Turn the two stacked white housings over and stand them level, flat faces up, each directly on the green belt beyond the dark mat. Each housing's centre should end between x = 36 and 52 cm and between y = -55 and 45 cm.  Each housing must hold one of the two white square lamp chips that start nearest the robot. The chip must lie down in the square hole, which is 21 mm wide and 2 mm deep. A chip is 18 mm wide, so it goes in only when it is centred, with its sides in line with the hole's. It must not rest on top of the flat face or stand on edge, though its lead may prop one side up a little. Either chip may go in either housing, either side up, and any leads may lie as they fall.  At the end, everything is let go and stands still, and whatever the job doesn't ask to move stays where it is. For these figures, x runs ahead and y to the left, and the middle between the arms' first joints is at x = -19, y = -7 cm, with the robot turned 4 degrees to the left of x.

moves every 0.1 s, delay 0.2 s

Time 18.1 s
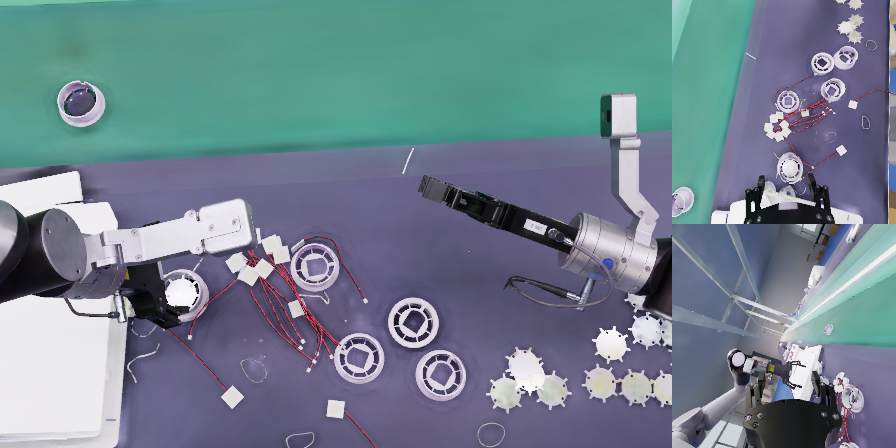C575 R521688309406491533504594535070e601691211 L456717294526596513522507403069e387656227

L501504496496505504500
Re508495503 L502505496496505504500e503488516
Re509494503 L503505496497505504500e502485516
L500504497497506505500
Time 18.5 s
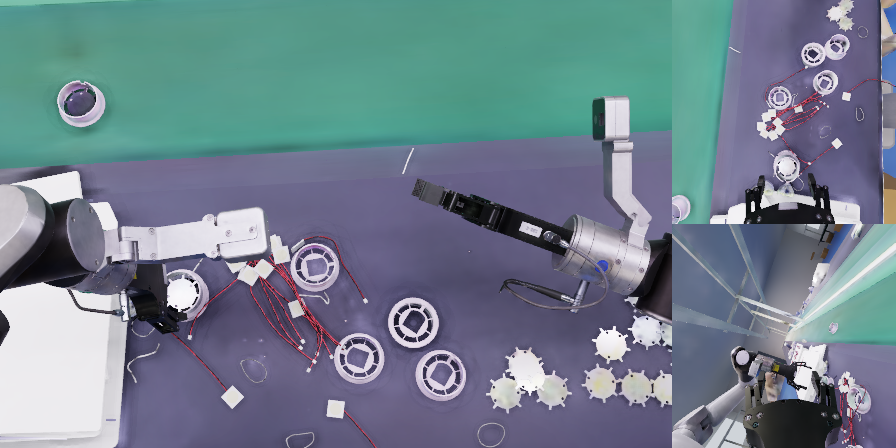C575 R520688309406489532501594534070e602691211 L456719292522597507516504401069e387653231

L501503498498504503500
hold
Le499494502
Le499494502
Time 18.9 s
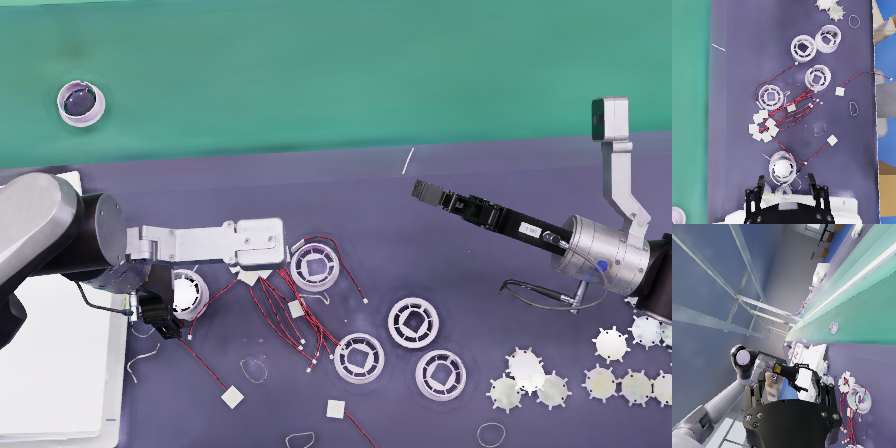C575 R520688309406489532501594534070e604690212 L457720291517599502509500400069e388649237

L498499501
hold
hold
hold
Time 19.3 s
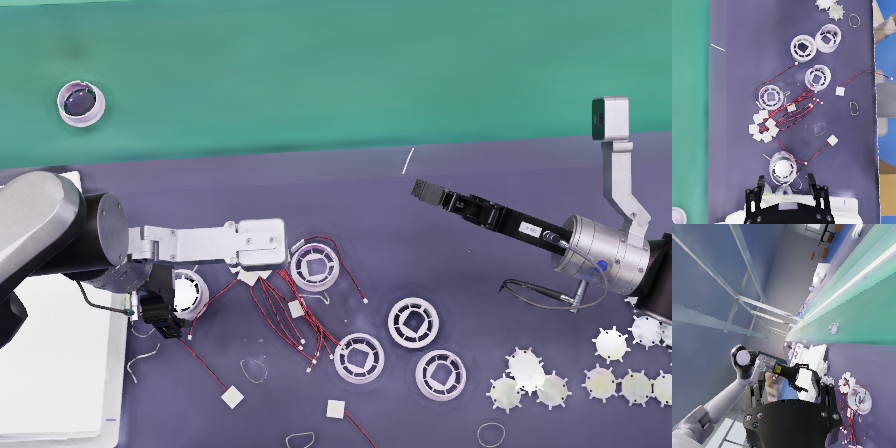C575 R520688309406489532501594535070e604690212 L457720291517599502509500400069e388648237

hold
hold
hold
hold
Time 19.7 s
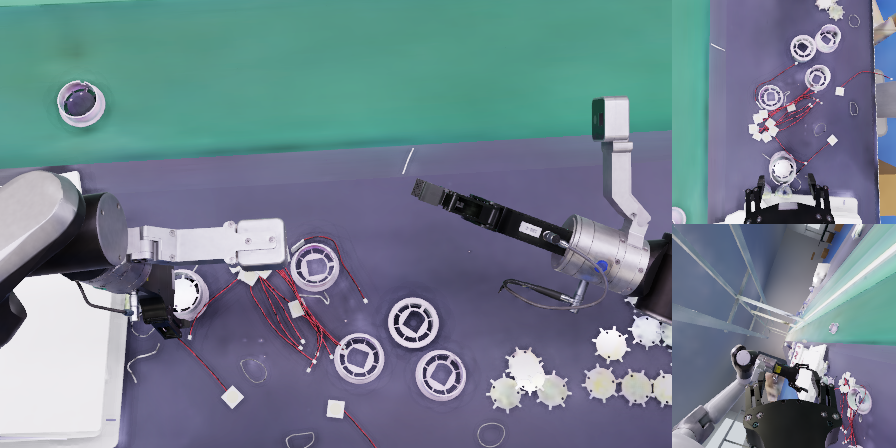C575 R520688309406489532501594535070e604690212 L457720291517599502509500400069e388648237

L496515502500500500494
L492529504500500500494
L494524500
L499520498
L501522500e502501503
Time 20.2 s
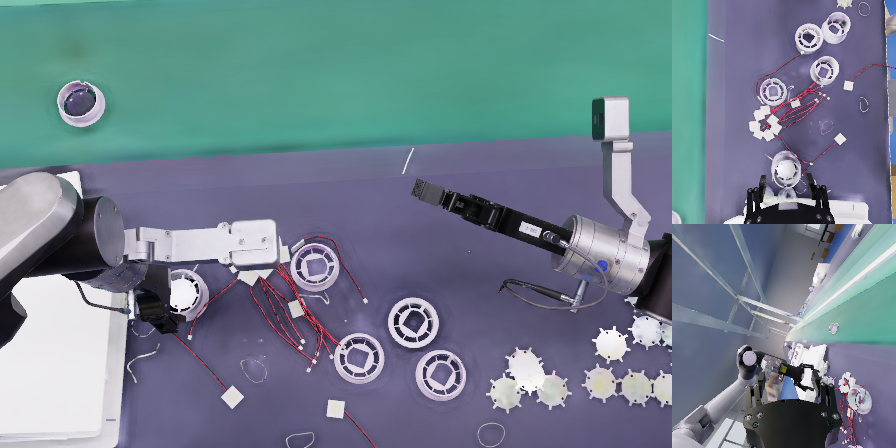C575 R520688309406489532501594535070e604690212 L454727292517599502509501400064e388650237

L501518498e502498504
L500507500
L501502501500501499478
L501501500500501499478
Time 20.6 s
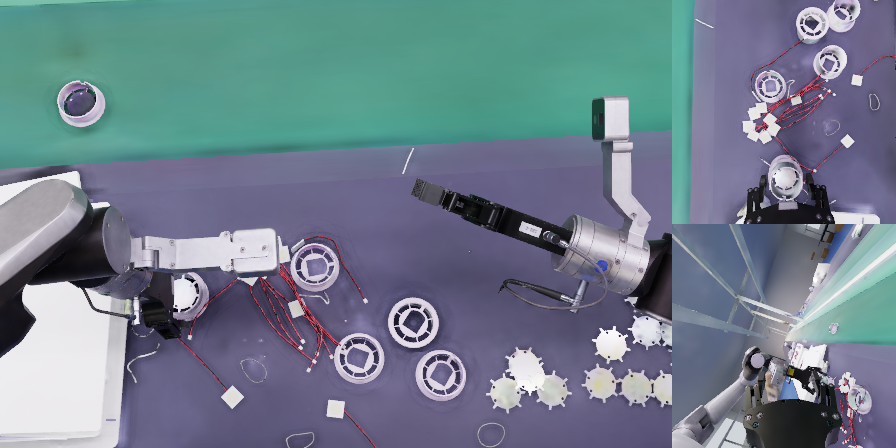C575 R520688309406489532501594535070e604690212 L454734292517599502509500400064e389650237

L501500499500500500486
L501500499500500500493
L501500500500500500493
L501500500500500500493
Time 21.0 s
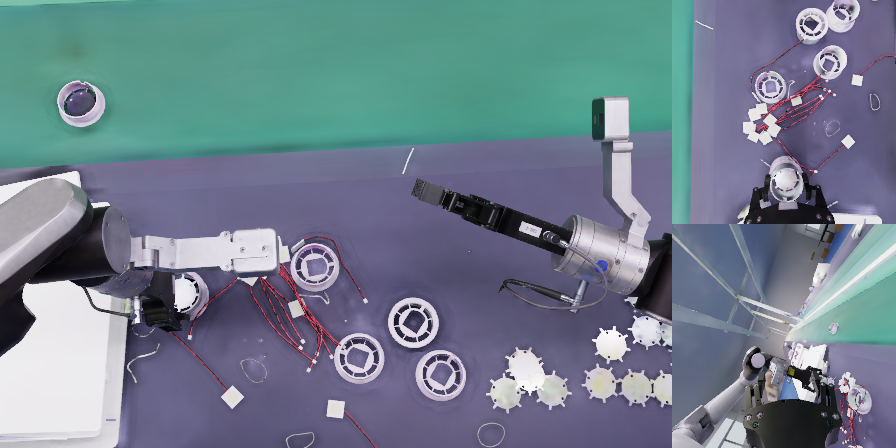C575 R520688309406489532501594535070e604690212 L454734292517598502509500400050e389650237

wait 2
L501476500
L502452500500500499490
L510449507503502491490
L518458509505503484490
L520472509505503482490e491492487
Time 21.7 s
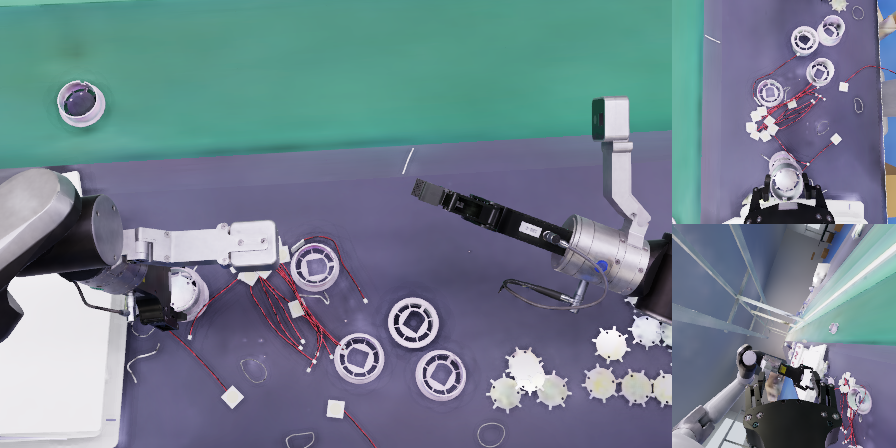C575 R520688309406489532501594535070e604690212 L456723291520598501508499400050e387647237

L520481508504504481490e493495489
L519486508503504482490
L519487508503503482490
L520489507503503482490
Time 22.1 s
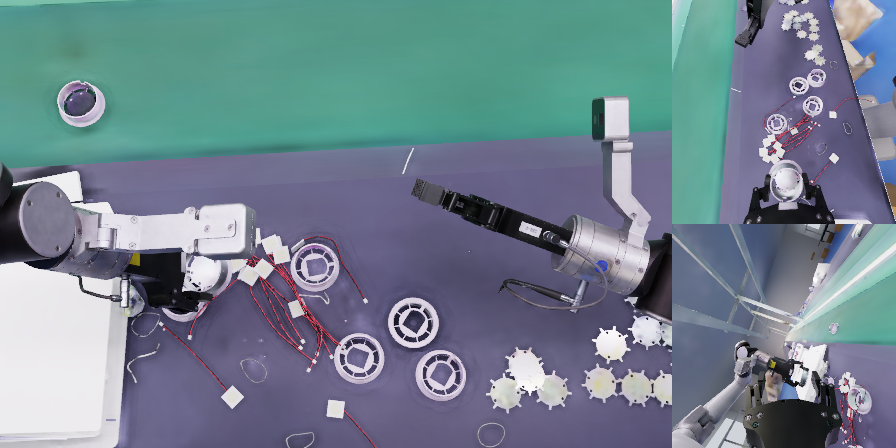C575 R520688309406489532501594535070e604690212 L465711295546589505502505400050e384644232

L520489507504503481490
L521489507504504481490
L520490507503504482490
L521489507503504482490
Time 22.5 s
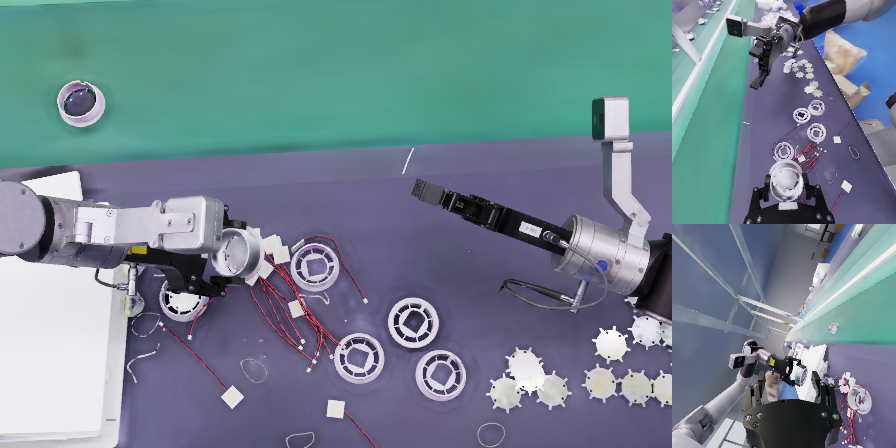C575 R520688309406489532501594535070e604690212 L475706298569572507498511401050e384647230

L522489507503503481490
L522489507503503481490
L522489506503504481490
L522488507503504481490
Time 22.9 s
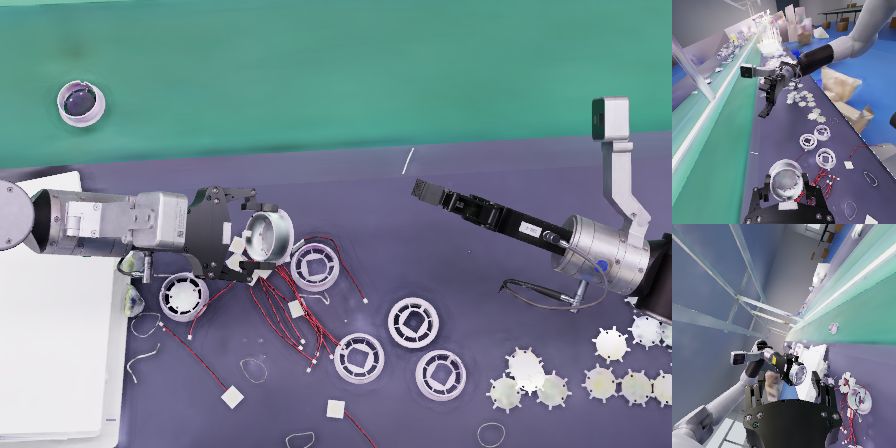C575 R520688309406489532501594535070e604690212 L484701301586550506497518402050e386652231

L522489507503504481490
L523489506503504481490
L523489506503504481490e525528511
L514494504502503489490e516519506
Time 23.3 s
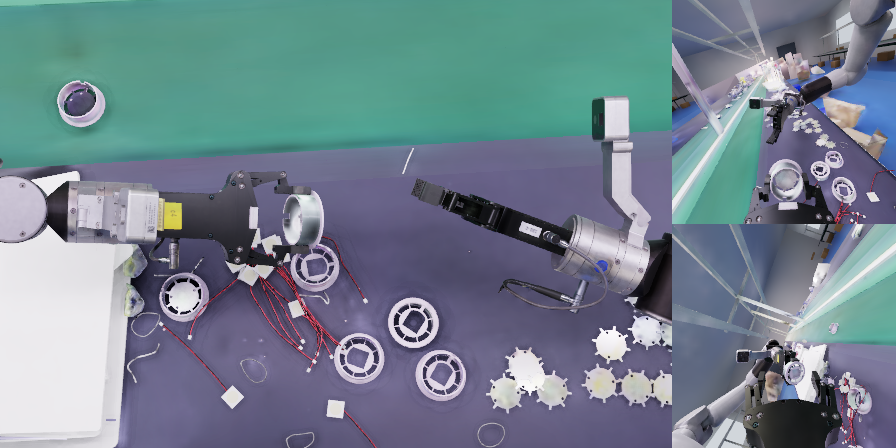C575 R520688309406489532501594535070e604690212 L493695304597524503497525403049e392660234

L512494504501502490490
L513491505502502488490
L515493504502503488490
L509496502501502494490
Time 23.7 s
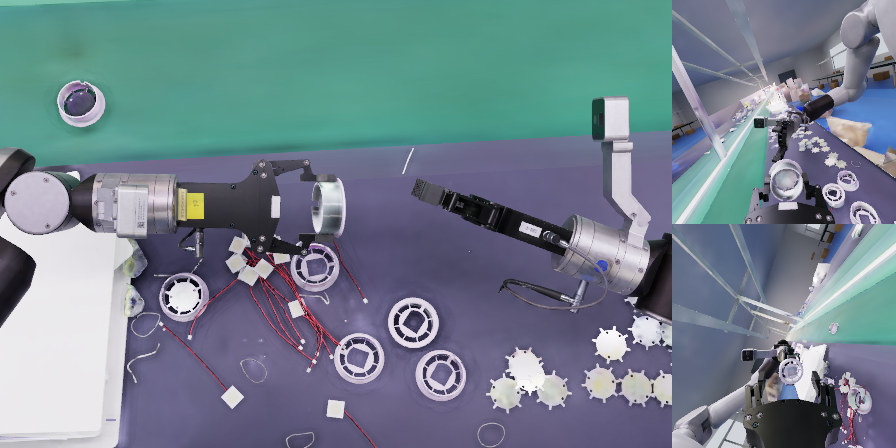C575 R520688309406489532501594535070e604690212 L499692306600505500498530405049e399667238

L507496503501501495490
L506495503501501494490
L508496502501501494490
L507496502501501494490
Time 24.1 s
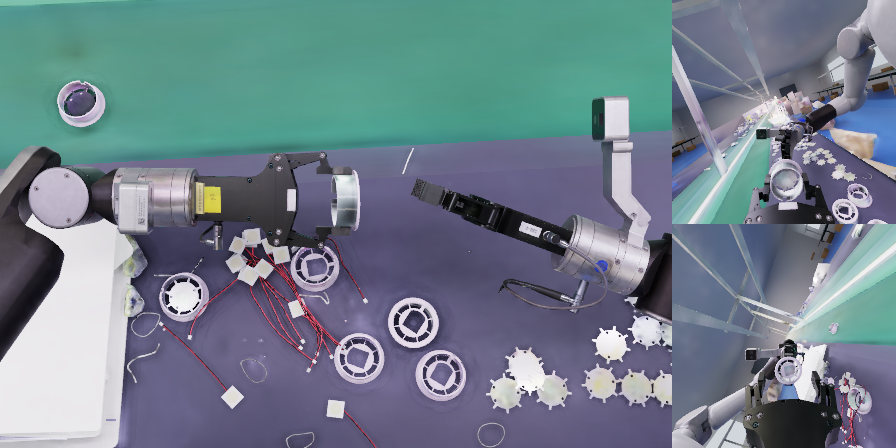C575 R520688309406489532501594535070e604690212 L502690307600495497499532405049e404671241

L507496502501501494490
L507496502501501494490e509499509
L505497502501501496490e506497509
L503500501
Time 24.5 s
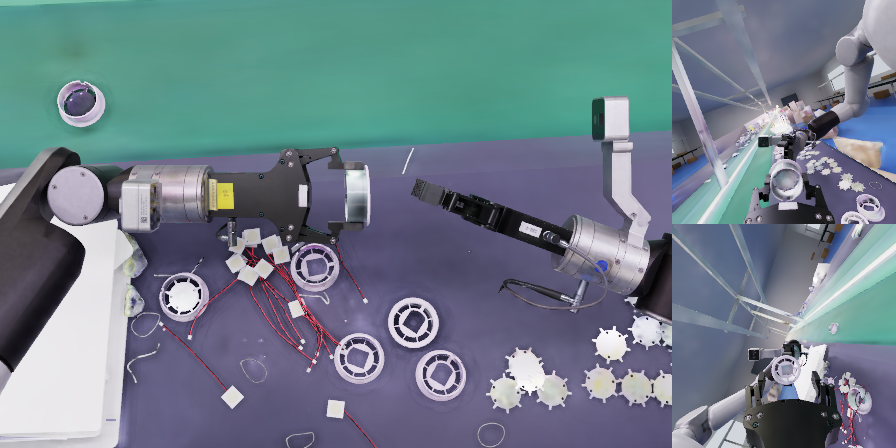C575 R520688309406489532501594535070e604690212 L505688308599486495500534406049e408673243

hold
hold
hold
R487499500
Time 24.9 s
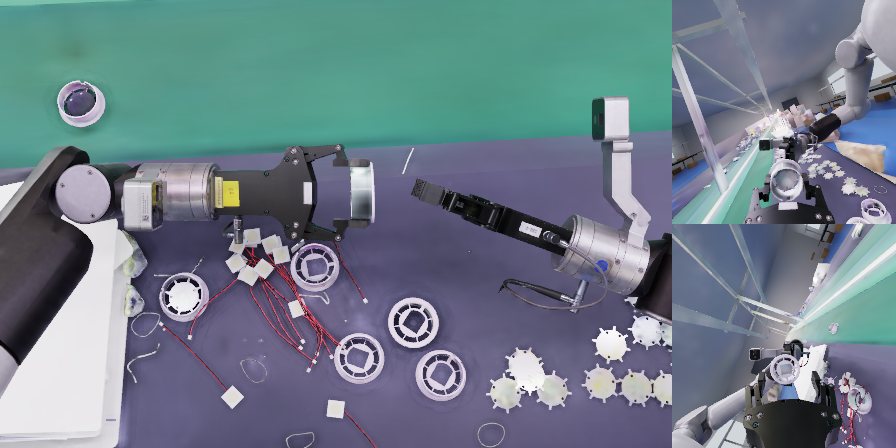C575 R520688309406489532501594535070e604690212 L506688308599484495500534406049e410673245

R473497500
R469495499
R474495499
R481497500
R485497500 Le498493504
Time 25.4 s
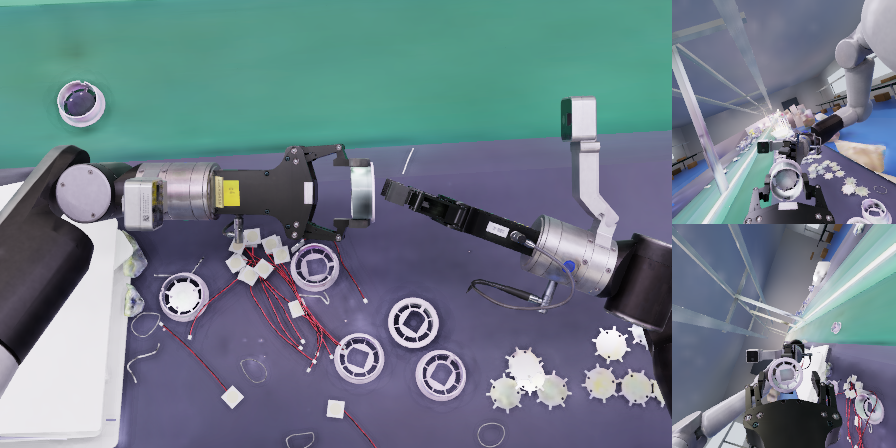C575 R511688309406489532501594534070e600692213 L506687308599484494500534406049e410673245

R491498500 Le497492505
R494499499
R497500500500500500477
R498499500500500500477
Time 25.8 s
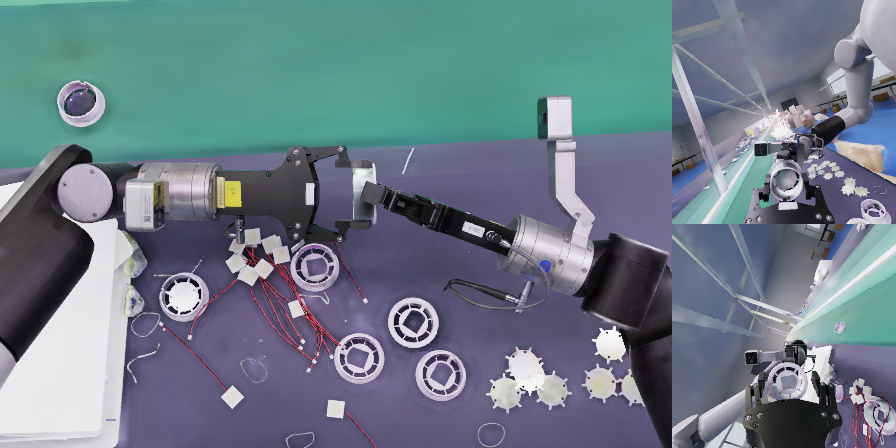C575 R506687309406489532501594534070e597694214 L507687308599484494500534406049e409671246

R499499500500500500485
R500500500500500500491
R500500500500500500491
R499500500500500500491
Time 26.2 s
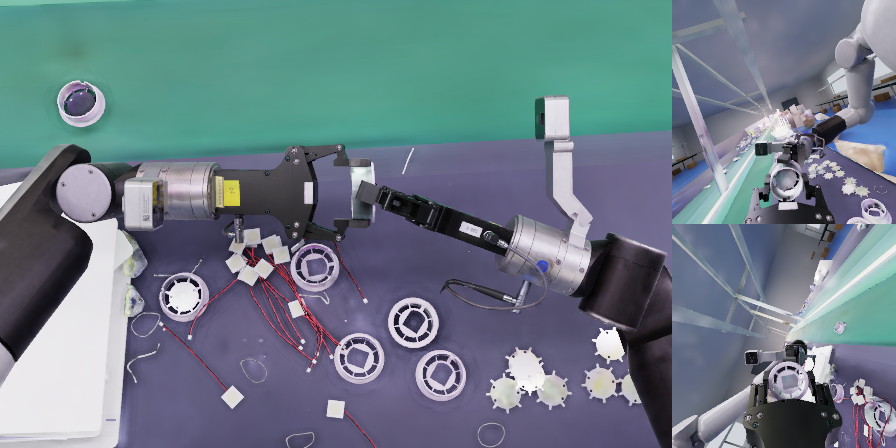C575 R506687309406489532501594534057e597694214 L506687308599484494500534406049e409671246

hold
hold
L500499500500500499515
L500499500500500500515
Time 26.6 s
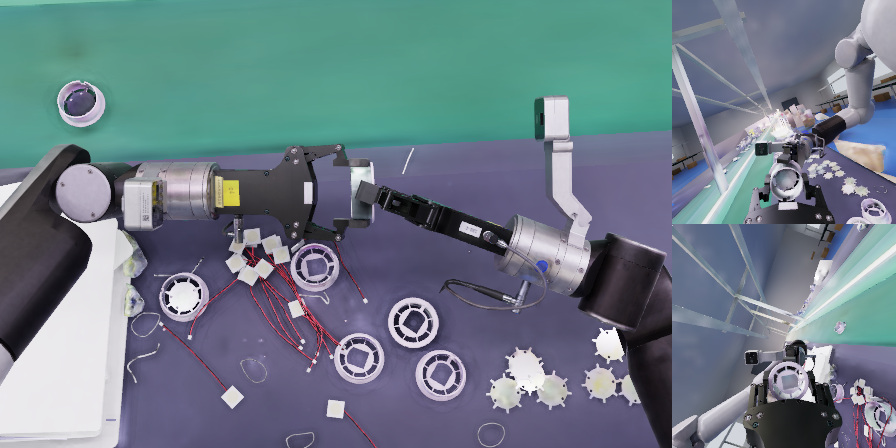C575 R506687309406489532500594534057e597694214 L506688308599484494500534406049e409671246

L500500500500500500512
hold
hold
hold
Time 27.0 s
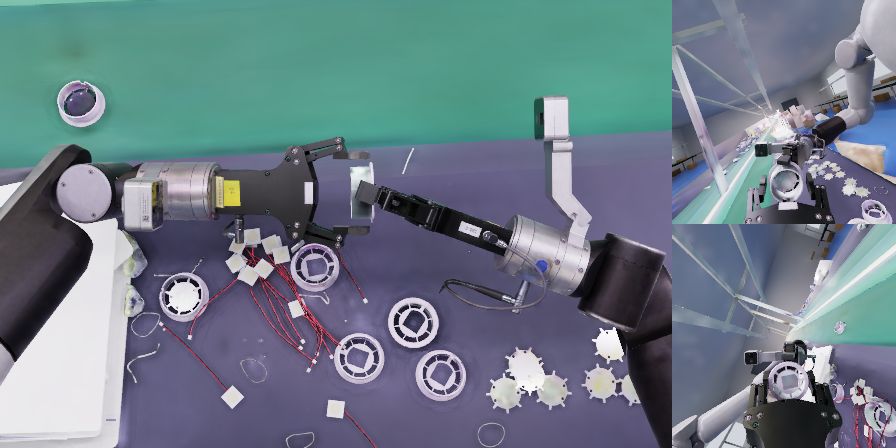C575 R506687309406489532501594534057e597694214 L506687308598484494500534406063e409671246

hold
R510502502500499497490 L485502500500500501505
R520504504501499495490 L470503500500500503505
R526505507501500494490 L462503502500499504500
R516504504500500496490 L477501502
R502508509501499491490 L481507500499498509500
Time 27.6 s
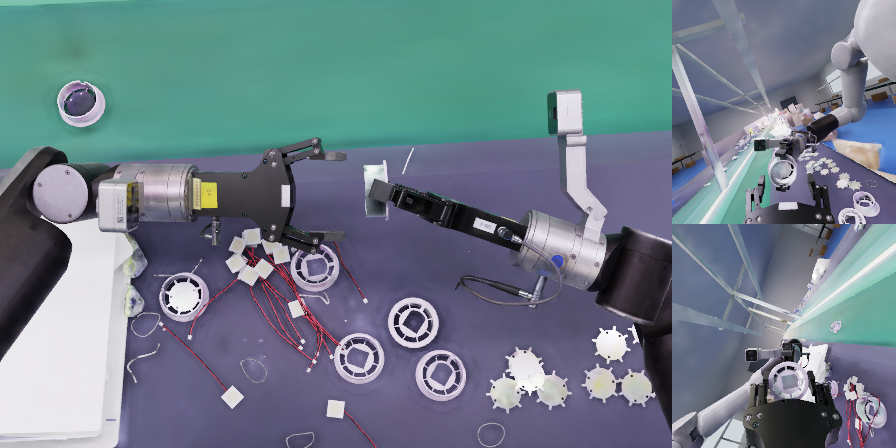C575 R510688309405493531504594535057e599692215 L499688307599486494499534406068e405669244

R493514515502497484490 L478514496499498516500
R491513519503497482490e508491531 L476516495500498519500e473471492
R490512519504497482490e508489532 L481515493499499519500e477472493
R490514518503497482490 L482515493499499519500
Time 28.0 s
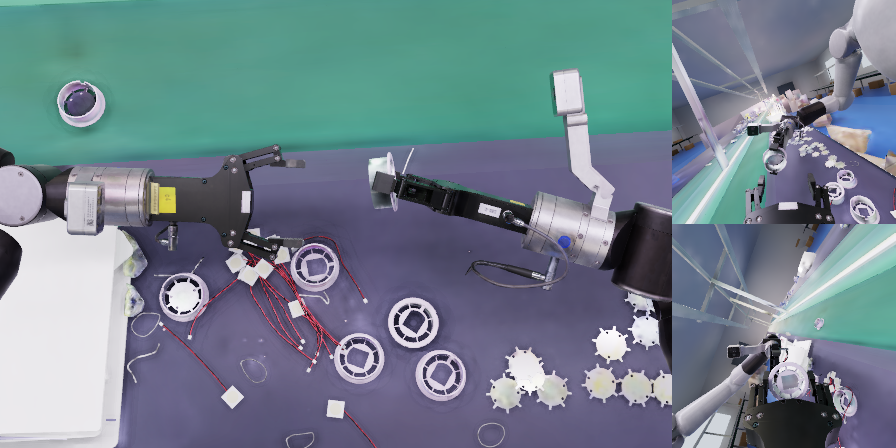C575 R510693314405508529519591537057e601690221 L490692306600502496496532405068e398664240

R490514519503497482490 L483515494500498519500
R489512520503497483490 L483515494500498519500
R488512520503497483490e498486536 L483514494499499519500
R488512519503497483490e499483536 L483515494499499518500
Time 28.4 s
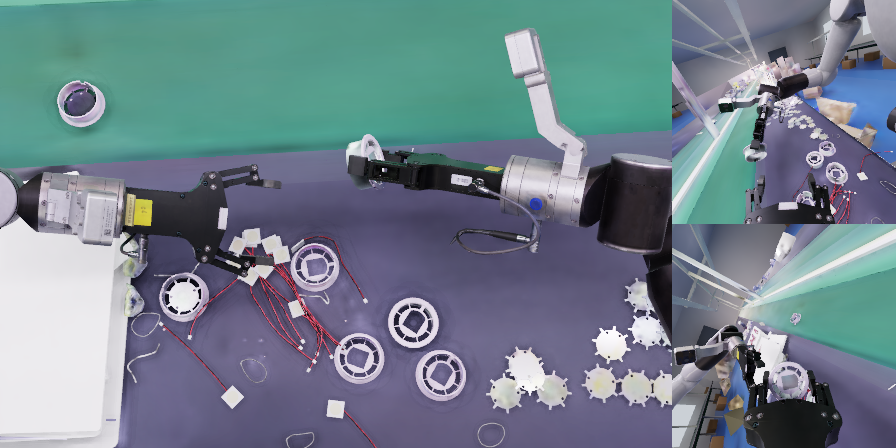C575 R506700321409532526541581542057e601687234 L483700303596529498490528404068e390654237

R491513520503497481490 L483514494500498518500
R490512520503497482490 L483515493500498519500
R487510519503496483490 L484514494500499519500
R487512519502496483490e488480536 L484514494499499518500
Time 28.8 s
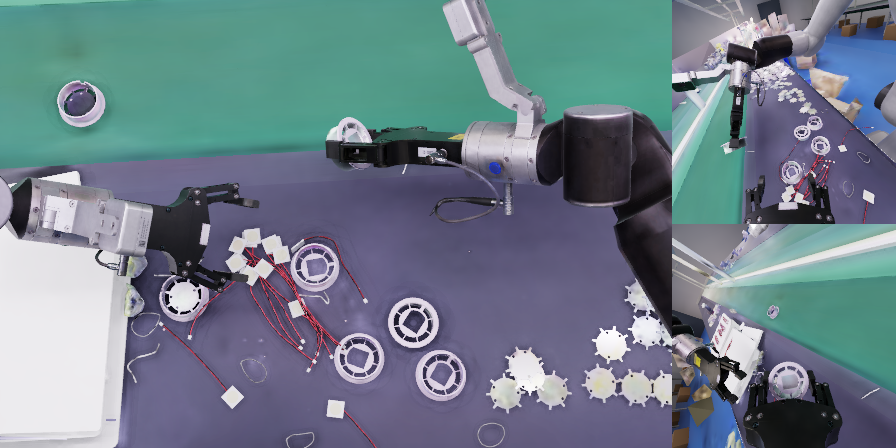C575 R502707328420554524559566547057e598682247 L476707300584554499485521403068e387648234

R487511519503497483490e487476536 L483514493499498518500
R491512521504497482490 L483515493500498519500
R488512519503497483490 L484514493500499519500
R487512519502497482490 L485514493499499518500
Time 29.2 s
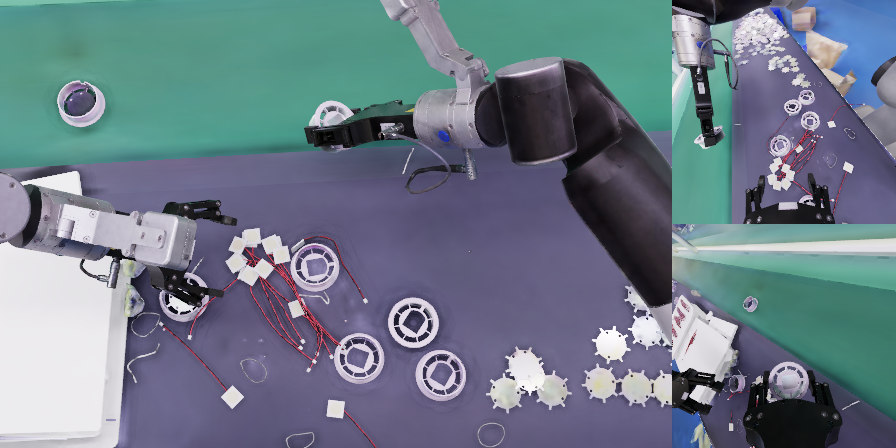C575 R498713335433570523570549552057e592677259 L469713298569573500483515403068e385645233

R486512518502496482490e472474531 L485514494499499518500
R486512519503496483490e471469530 L485515493499499519500
R491512521503497482490 L485514493499499519500
R489517520503497482490 L486514493499500518500
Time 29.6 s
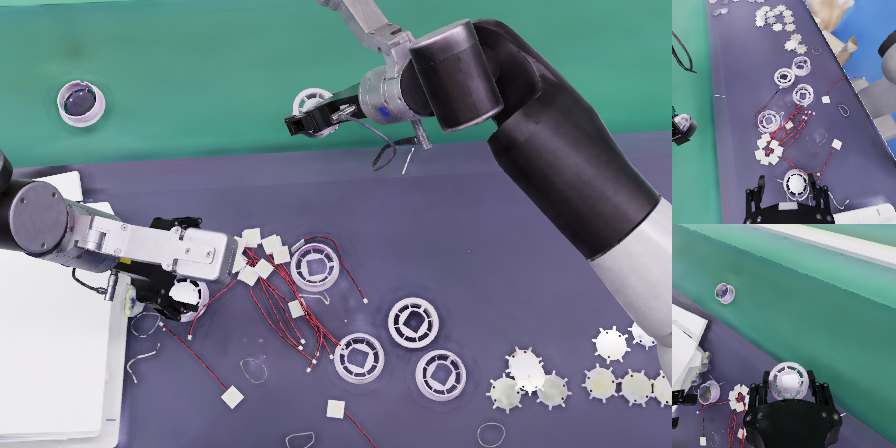C575 R493720343454586524578525558057e578669271 L461721295542591499482507402068e386642235

R487520517503497483490 L487513494499500517500
R491513510501498489490e470477512 L493508496500500510500
R495512505500499496490e486483507 L500502498500500503500
R503514506501500497490 Le501491504
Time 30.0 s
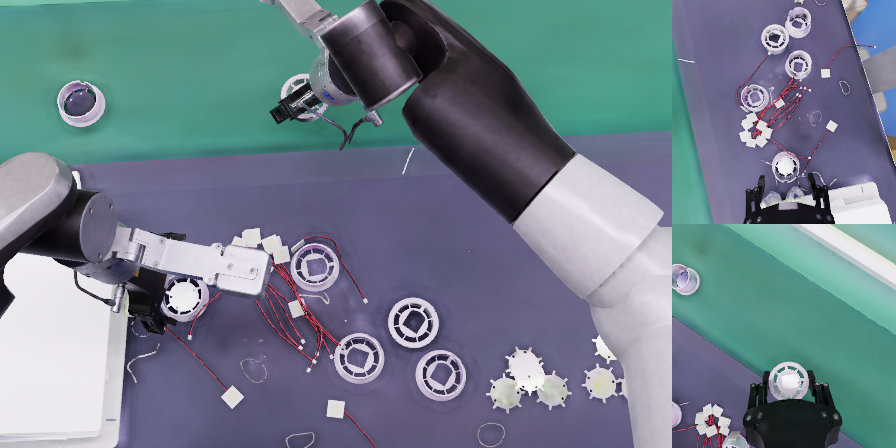C575 R489728349475593526579504561057e563660277 L455727292519598497483500401068e388641240

R502517502 Le501489504
R499514500 L499499502
R500513500500500499490
R500511500e495494502
